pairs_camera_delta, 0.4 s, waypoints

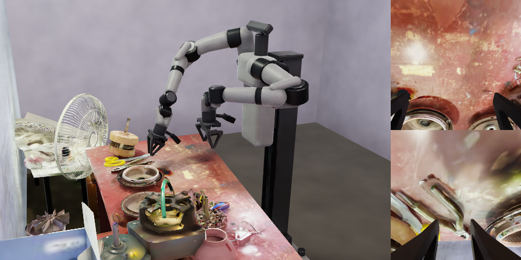R -198 100 1944, -36 92 13, 37 27 -89, 33. L 54 49 1745, 1 95 32, 35 30 -89, 89. Camera 821, 0 -94 -34

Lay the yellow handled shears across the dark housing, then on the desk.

R: position x=-2 y=-28 z=+103 rotation rx=+1.9 ry=-13.6 rz=+3.1 grip=+2
